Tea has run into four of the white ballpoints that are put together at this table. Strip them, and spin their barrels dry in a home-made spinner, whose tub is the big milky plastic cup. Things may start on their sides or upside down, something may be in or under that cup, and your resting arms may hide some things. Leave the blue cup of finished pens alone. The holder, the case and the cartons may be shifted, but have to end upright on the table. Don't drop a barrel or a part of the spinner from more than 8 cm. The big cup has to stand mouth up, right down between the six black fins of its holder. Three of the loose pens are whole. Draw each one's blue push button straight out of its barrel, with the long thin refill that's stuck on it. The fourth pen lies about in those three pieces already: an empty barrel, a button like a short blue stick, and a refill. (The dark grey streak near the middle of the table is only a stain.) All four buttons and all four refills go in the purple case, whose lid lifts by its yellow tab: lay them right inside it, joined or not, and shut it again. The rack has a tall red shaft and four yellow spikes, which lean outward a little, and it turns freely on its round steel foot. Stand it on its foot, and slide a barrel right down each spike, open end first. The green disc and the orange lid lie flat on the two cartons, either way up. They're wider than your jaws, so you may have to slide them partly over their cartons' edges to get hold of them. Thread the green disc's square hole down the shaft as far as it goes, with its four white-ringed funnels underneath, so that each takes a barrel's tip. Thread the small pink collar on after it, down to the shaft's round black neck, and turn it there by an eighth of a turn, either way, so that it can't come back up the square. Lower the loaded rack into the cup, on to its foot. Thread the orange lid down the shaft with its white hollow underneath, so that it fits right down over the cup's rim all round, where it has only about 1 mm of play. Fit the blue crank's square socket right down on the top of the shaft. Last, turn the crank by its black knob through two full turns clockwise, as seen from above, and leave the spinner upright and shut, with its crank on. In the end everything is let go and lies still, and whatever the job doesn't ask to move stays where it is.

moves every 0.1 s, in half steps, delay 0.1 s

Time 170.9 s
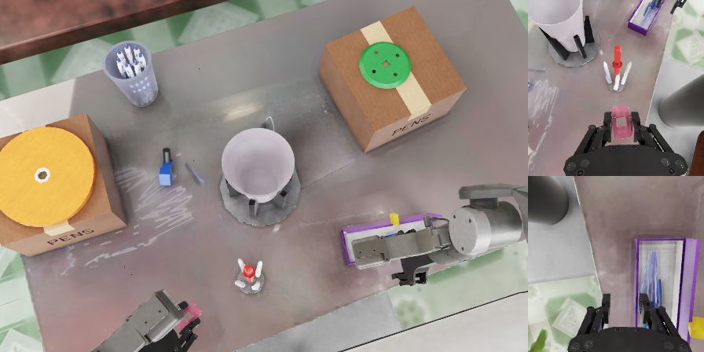C574 R555749281475597496483500598035e630631275 L474709260554571545563500422022e397606188

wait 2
R501514502
R501526504
R503530505
R502520500
R502516499
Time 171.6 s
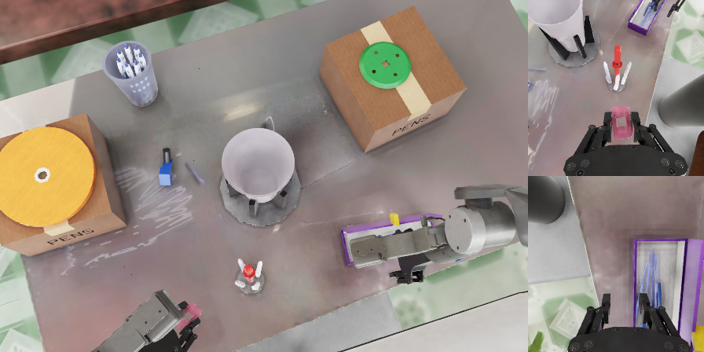C574 R555753282475597496483499598035e628633276 L474709260554571545563500422022e397606188

R500516498
R503518497
R501516496
R501510496
R500510498
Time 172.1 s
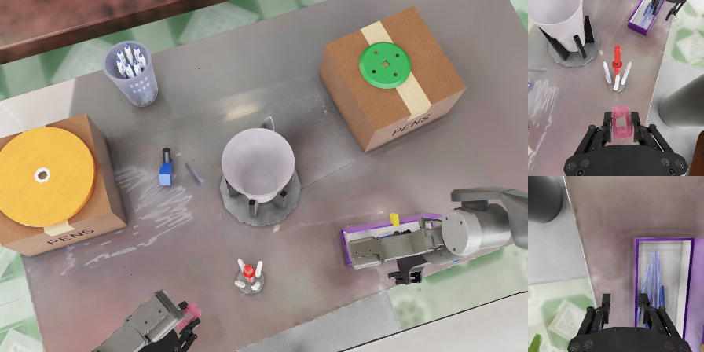C574 R555756282475597496483499598035e627635276 L474709260554571545563501422022e397606188

R502514499
R501512496
R501506496
hold
hold
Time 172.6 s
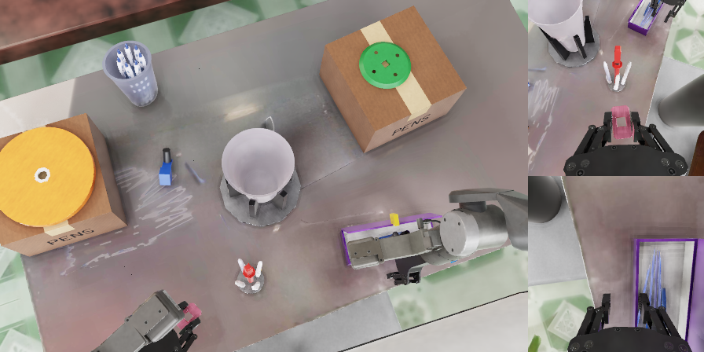C574 R555758283475597496483499598035e626636276 L474709260554571545563501422022e397606188

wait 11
R499504496
R494504499
R490502500
R485502501
R485504503
R485504505
R486504505
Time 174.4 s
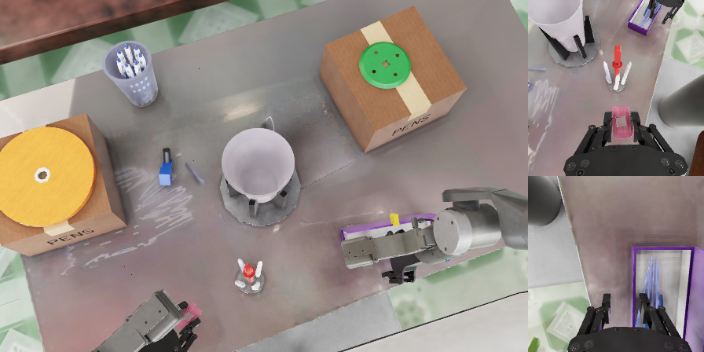C574 R552758283475597496482499598034e625637276 L474709260554571545563501422022e397606188

R491496504
R500500500
R500500500
R504500501
hold
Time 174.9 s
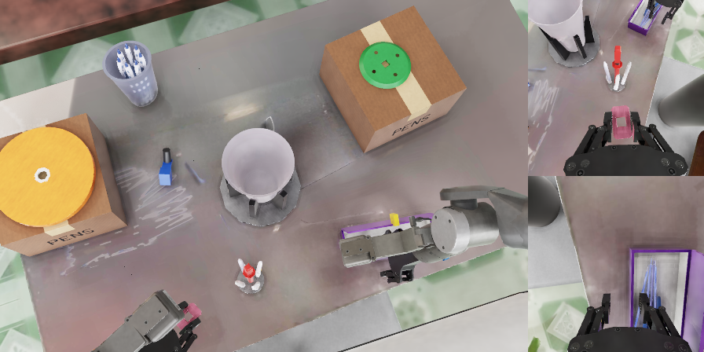C574 R552758283475597496482499598035e625637276 L474709260554571545563501422022e397606188

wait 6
R501458494
R502416490500502498500
R500428498499516498500
R499458506495530497500
R506478510494534492500
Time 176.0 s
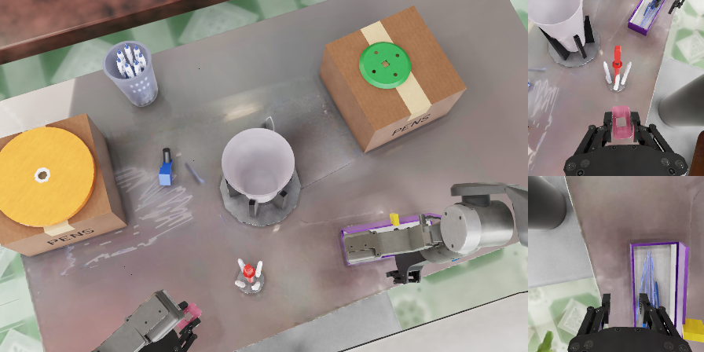C574 R553747282477597497491501600035e629632275 L474709260554571545563501422022e397606188

R506478510496534493500
R504478509496534493500
R506478510494534490500
R505476514494534490500
R503476513494534492500
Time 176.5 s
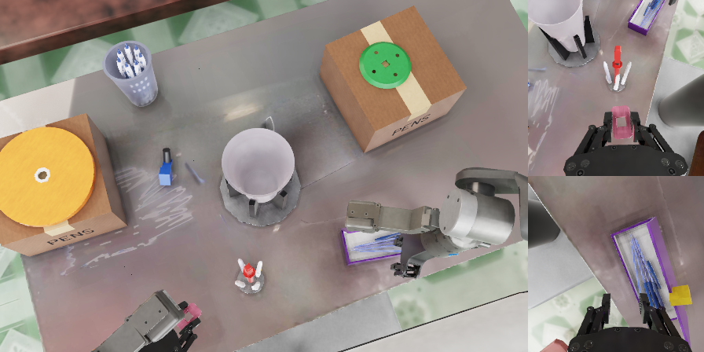C574 R555742284484599497523506597035e631633272 L474709260554571545563501422022e397606188

R505476515494534492500
R504476517492536492500
R502476519492536492500
R503476521494534490500
R503478523494534490500
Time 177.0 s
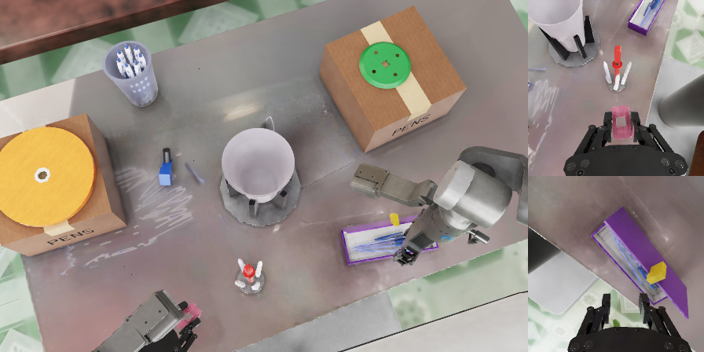C574 R557736287491599494553510584035e630636269 L474709260554571545563501422022e397606188

R503478523494534492500e490510506
R502480527494534492500e489502520
R504482534495534488500
R496486534494534490500
R491488539494534490500e481498539
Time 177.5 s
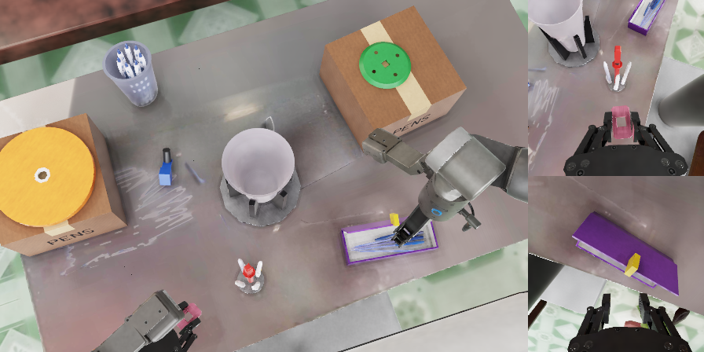C574 R558731292498599488577509563035e628639270 L474709260554571545563501422022e397606188

R488492540494534490500e478492548
R489494538495532488500
R492496523498520493500
R491498520499516496500
R493498519497520495500e486486534
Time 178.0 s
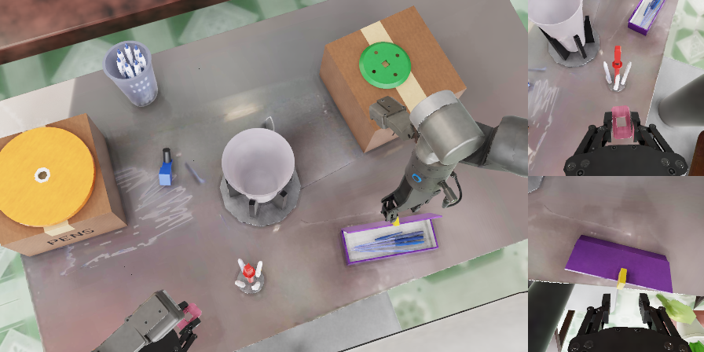C574 R556730300501599484591505540035e623639277 L474709260554571545563501422022e397606188

R491498522497520495500e484480539
R498498518498510493500
R497500514497510495500
R495500513497514495500
R496500518498516493500e487484528
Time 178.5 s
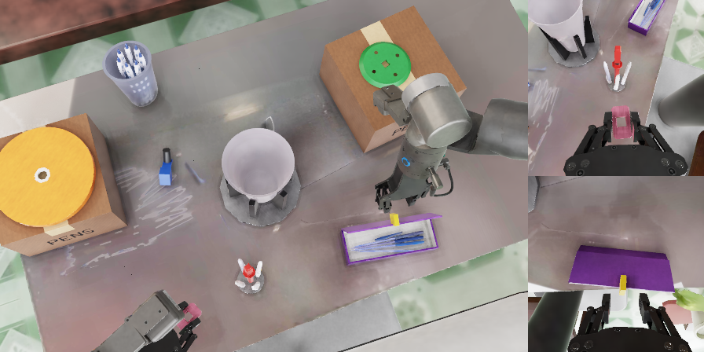C574 R554730303503598480596502526035e620638283 L474709260554571545563501422022e397606188

R493500519497516495500e486480532
R499500514499510496500
R501500506
hold
hold
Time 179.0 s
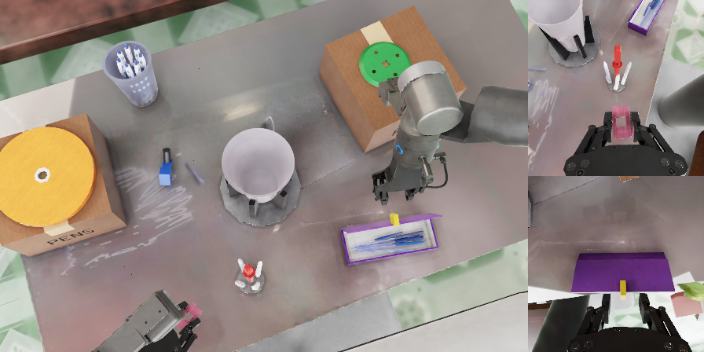C574 R554730306504597478599499517035e618636287 L474709260554571545563501422022e397606188

hold
R502510484510498502484
R503518470518500504484
R503518460514498503489
R503518472508498502500
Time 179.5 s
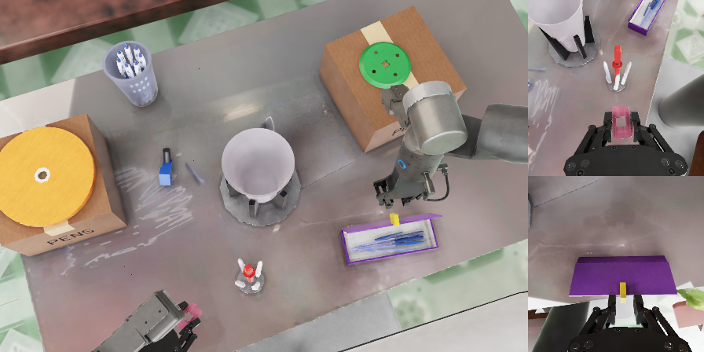C574 R554732303503599486599499517021e620636284 L474709260554571545563501422022e397606188

R500522484
R503522488
R502518492501500502500e499496506
R501516494e501494506
R503514497
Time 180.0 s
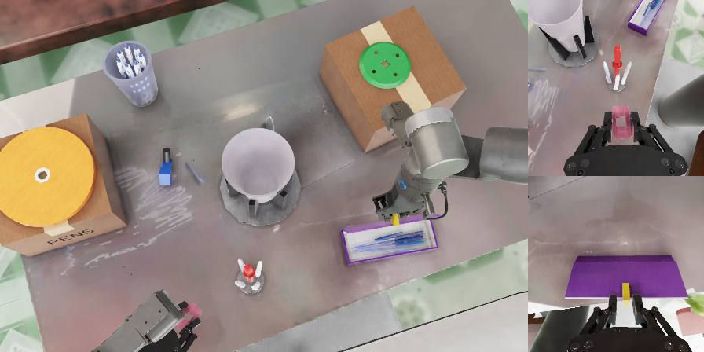C574 R554737300501599489599501517020e622636282 L474709260554571545563501422022e397606188

R500514498
R499514496502500500500
R501510496
R499504496
hold
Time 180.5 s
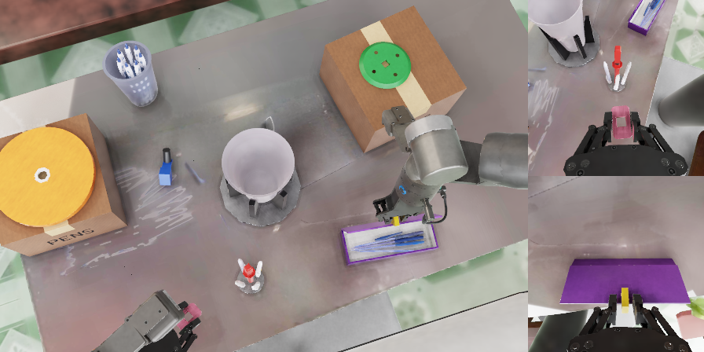C574 R555739299502599490599500517020e621636282 L474709260554571545563501422022e397606188

hold
R500500498500500500480
R500500498500500500480
R500500498500500500490
R499500498500498500492
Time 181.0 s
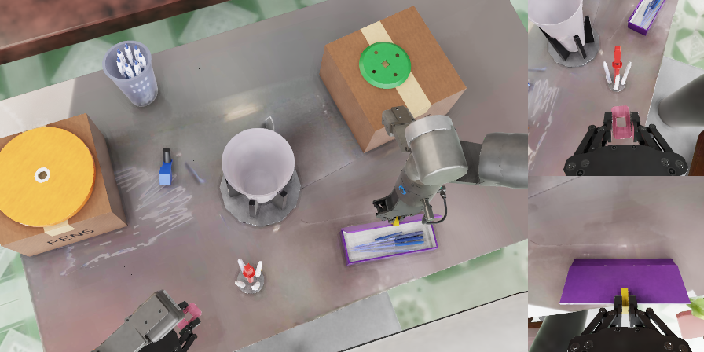C574 R555739299502599490599500517008e622636282 L474709260554571545563501422022e397606188

R499500498500498500492
R500500498500500500492
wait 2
R500502492516500502492
R502504482532500505492
R503506470535498506492
R504506466534498506492
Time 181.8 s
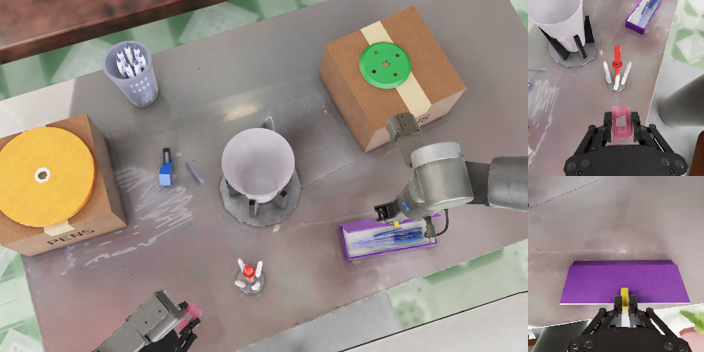C574 R555740299499600506599500517008e624636279 L474709260554571545563501422022e397606188

R504510466533498508492
R504510466533498508492
R504512468534500506492
R504514468534500506492
R503518470534498506492
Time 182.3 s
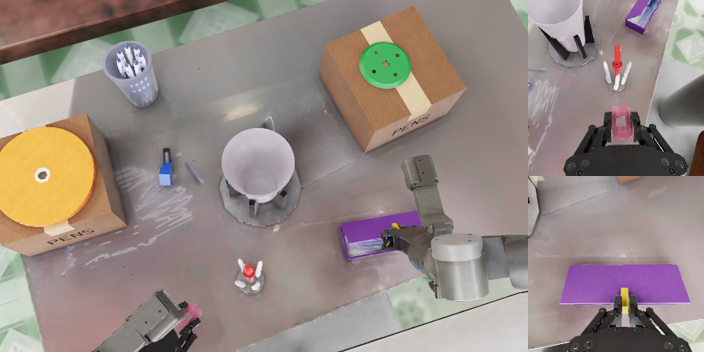C574 R555741294493592539599500517008e628638271 L474709260554571545563501422022e397606188

R505520470535498506492
R507522473535500506492
R506524475534500504492
R505526479534500504492e479546443
R505526481534500504492e475546434
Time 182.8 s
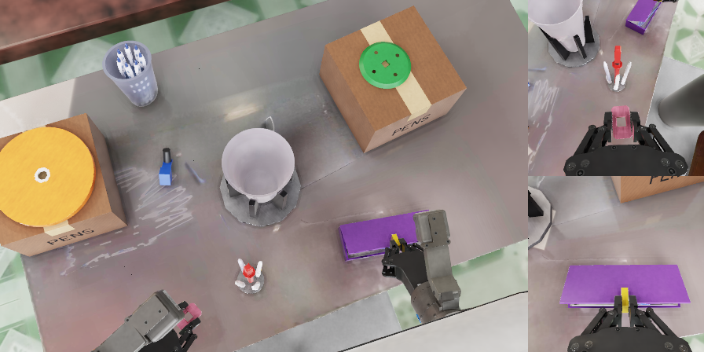C574 R556745290487573568598501518008e624647262 L474709260554571545563501422022e397606188

R510524484532502504492
R509522488528502505492
R506518493524500504492
R505516495520500501492e476526447
R505516497520500501492e474524438
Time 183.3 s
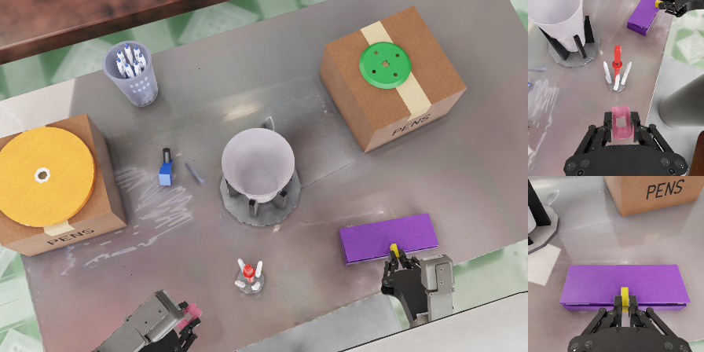C574 R556749287484552584598501518008e617656250 L474709260554571545563501422022e397606188

R507516498520502503492
R507516498518502502492
R506510499508502500492
R506506499e497502479
R506504501e502498482
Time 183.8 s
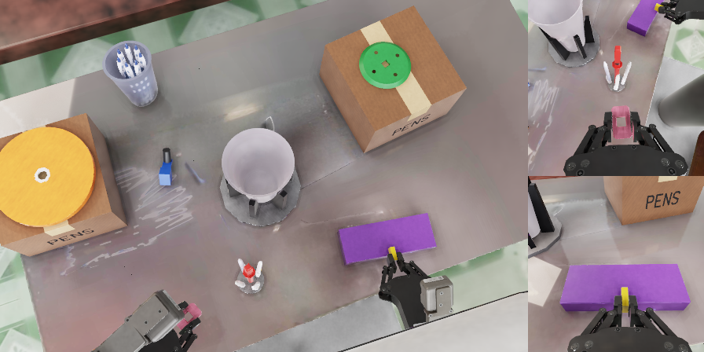C574 R556751287483540590598501518008e611661241 L474709260554571545563501422022e397606188

R506504501
R506504499
R506504499
R506504499
R506504499
R506504499
R504504499
R504504499
R506504499
R506504499
R504504499500500498540
R504504499500500498540
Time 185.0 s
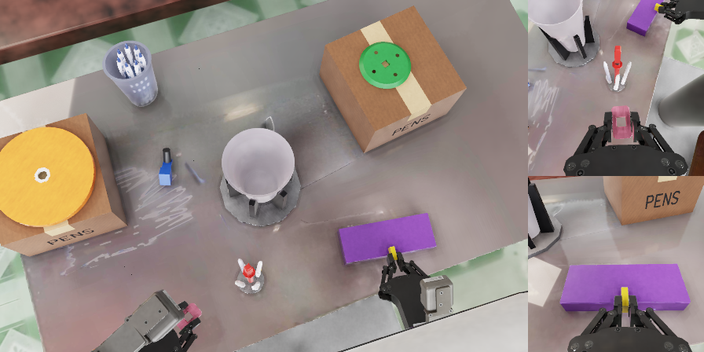C574 R556752287483540590598501518011e612660239 L474709260554571545563501422022e397606188

R502500500500500500540
R500498502500500500537
R500498502500500500524
R500500502500500500512
hold
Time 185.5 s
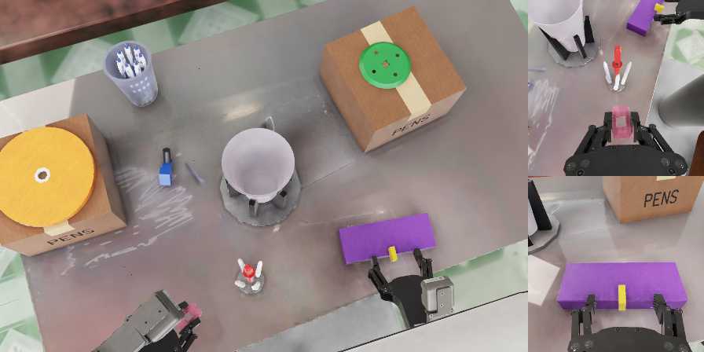C574 R557752286484540590598500518070e612660239 L474709260554571545563501422022e397606188

hold
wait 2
R504486476500496498500
R510472449499492498500
R509480455497494497500e528478461
R504492482494482492500e536472480
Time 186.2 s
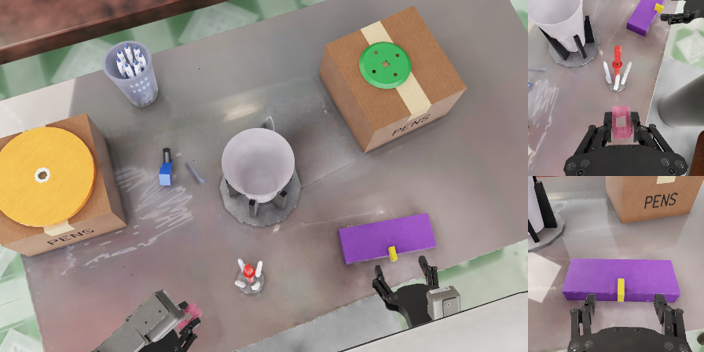C574 R558749281481541589598498521071e615658238 L474709260554571545563501422022e397606188

R505494505493472488500
R511492513493468486500
R502490511491466487500
R502490509491466486500
R502490511491466486500
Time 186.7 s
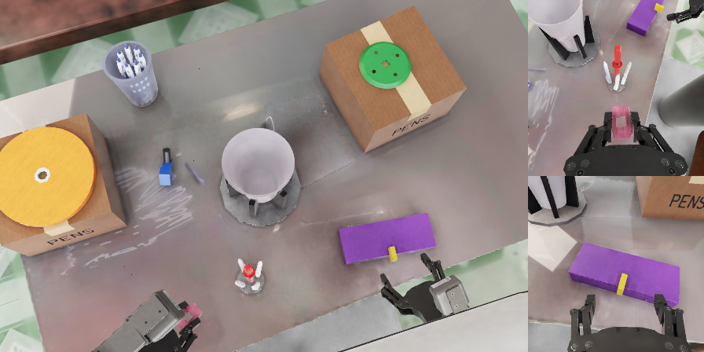C574 R559748281465551579588490546071e626649242 L474709260554571545563501422022e397606188

R502492511491464487500
R503492513491464487500
R505492512489466485500
R502490511489466485500
R501490513491466487500
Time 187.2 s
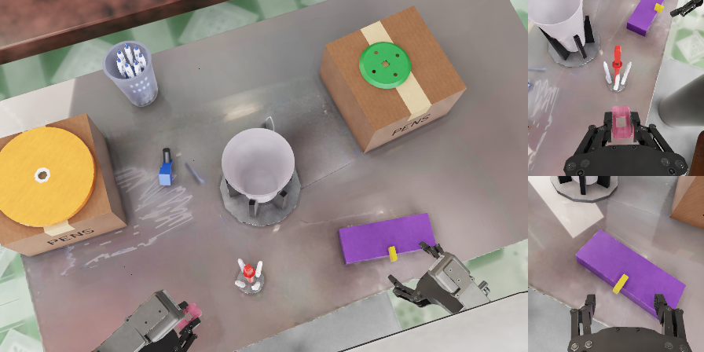C574 R560747283450563559568486572071e635637253 L474709260554571545563501422022e397606188

R503490515491466487500
R505490515489468485500
R504490517491468486500
R502488519491466486500
R503488521492466484500
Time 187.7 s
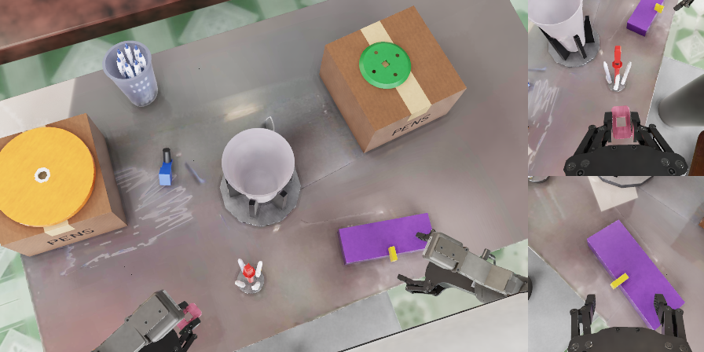C574 R562746284445576535541487590071e639627261 L474709260554571545563501422022e397606188

R502488527492468484500
R502488527491468486500
R501490531494468484500
R501492531494468482500
R493496531494468482500
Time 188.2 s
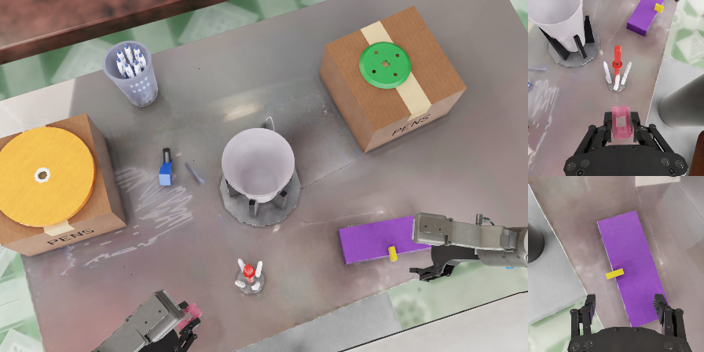C574 R564745288450585513513492599071e639621265 L474709260554571545563501422022e397606188

R486500532495470485500e485526513
R488502524498482491500e488522505
R490504518499490494500
R494508509498490491500
R487506513500488492500
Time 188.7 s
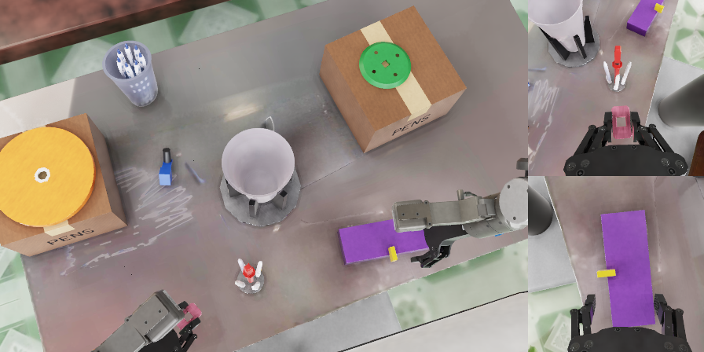C574 R562746293460592499491497600071e636626269 L474709260554571545563501422021e397606188

R489508510498488491500
R489508510498488493500
R492508508499492496500
R497504505
hold
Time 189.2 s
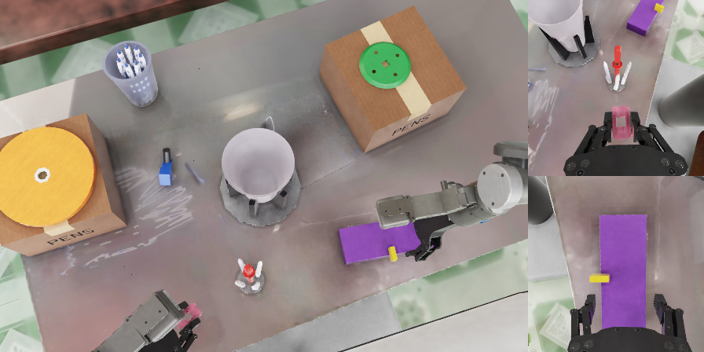C574 R560747295466594494482499598071e633630271 L474709260554571545563501422021e397606188

hold
hold
R500516500
R500528500
R500530500
R502526499
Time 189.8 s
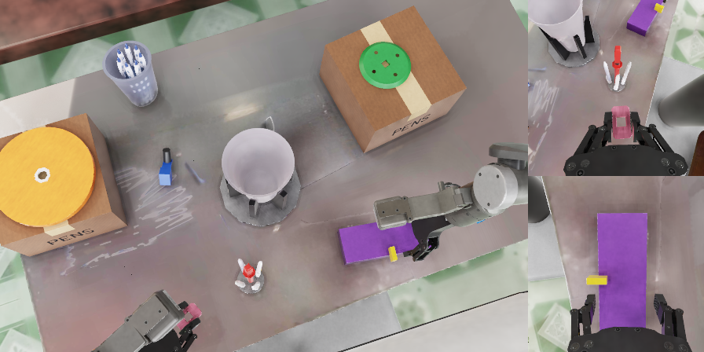C574 R560751295466594494482499598071e632632272 L474709260554571545563501422021e397606188

R501520496
R499518496
R499516496
R500516498
R500516498
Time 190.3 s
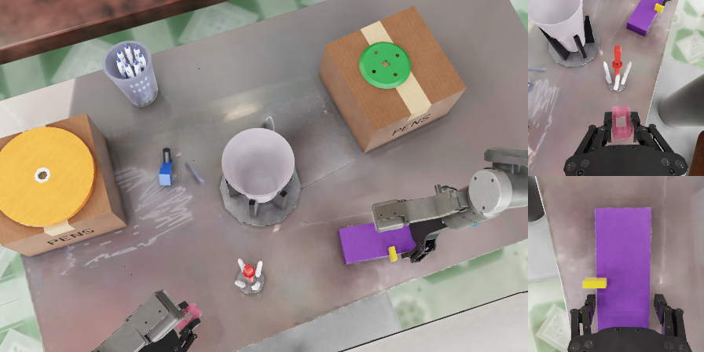C574 R560755295466594494482499598071e630634272 L474709260554571545563501422021e397606188

R500512498
R499506496
R499502496
R499502496
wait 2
R499500498500498498460
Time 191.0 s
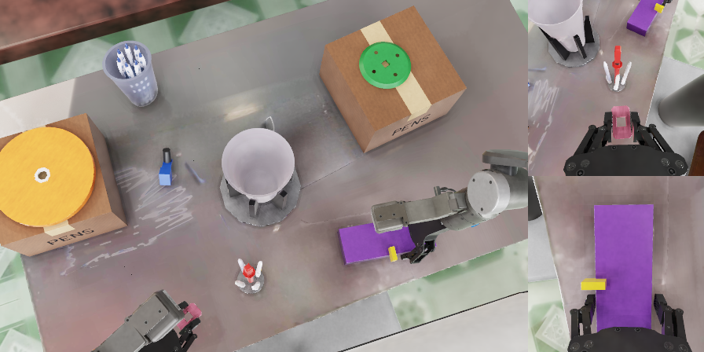C574 R560757295466594494482499598071e629636272 L474709260554571545563501422021e397606188

R499500498500498498460
R496500499500500500460
R498500500500500500460
R498500500500500500460
hold
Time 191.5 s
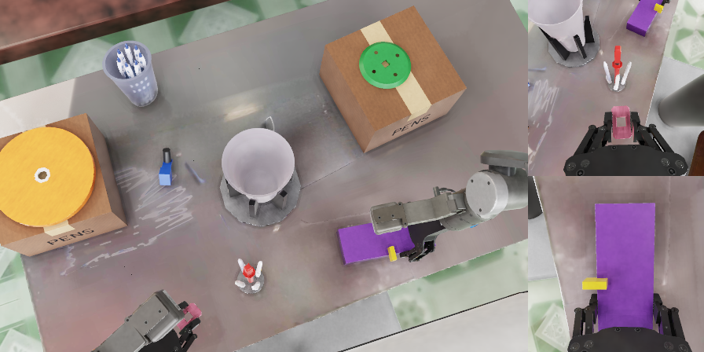C574 R560757295467594494481499598062e628636272 L474709260554571545563501422021e397606188

hold
R498496500490500500490
R498492501480500497490
R498488508470500495490
R497486514466500494490
R497486520465500494490
R497488520465500494490
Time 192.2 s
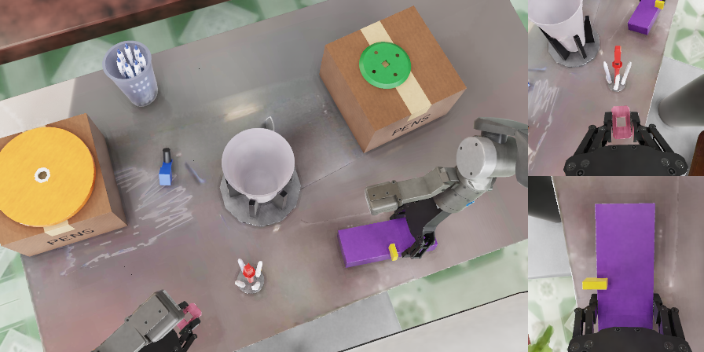C574 R560755294471591471481524595062e623638277 L474709260554571545563501422021e397606188

R495490519466500494490
R495492519469502493490
R499496514482502496490
R500500510
hold
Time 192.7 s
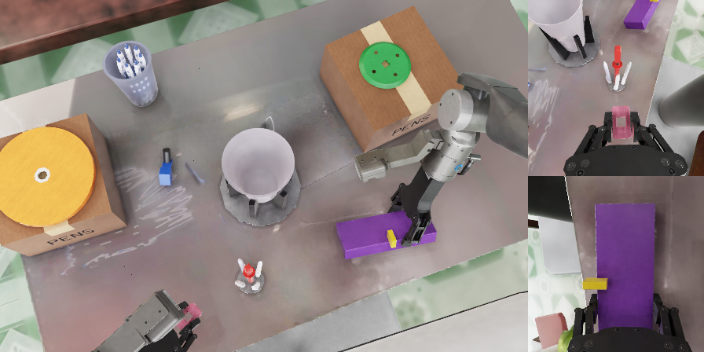C574 R560753297475583451483546587062e612643285 L474709260554571545563501422021e397606188

R496498499
R496496499
R496496499
R498498500
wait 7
R500502498514500503490
R501506496528500505490
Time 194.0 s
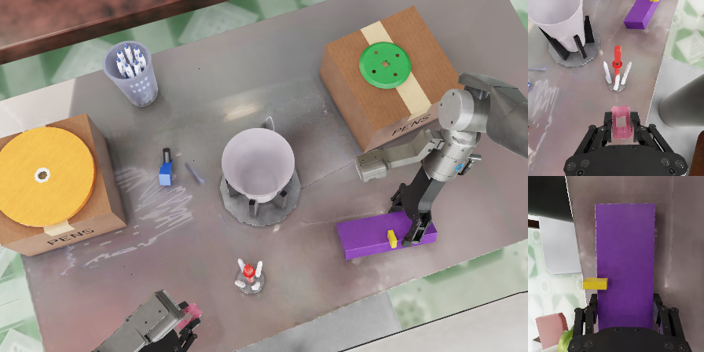C574 R559753297475584452483545588062e613643284 L474709260554571545563501422021e397606188

R501506486534500506490
R498506483535498508490
R500506484533498508490
R499506485529500507490
R496506489523500506490
